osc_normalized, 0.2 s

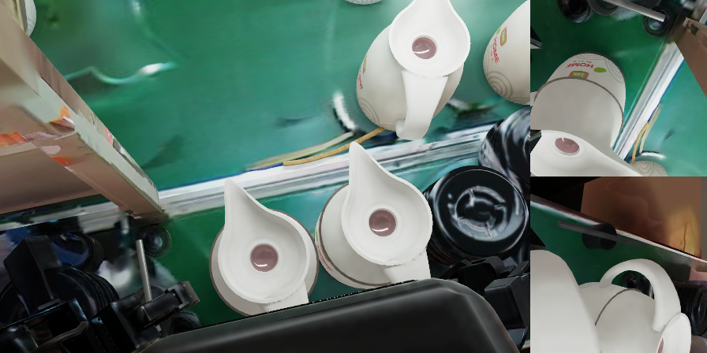R 117 -198 161, -2 79 -61, 99 9 8, 23. L 178 121 241, 21 -51 -83, 31 -77 55, 69. Camera 149 9 938, 24 -5 -97, -20 -98 0

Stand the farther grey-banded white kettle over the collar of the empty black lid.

[-0.012, -0.004, -0.017, -0.004, -0.018, 0.001, 1.00, 0.000, 0.000, 0.000, 0.000, 0.000, 0.000, -0.32]
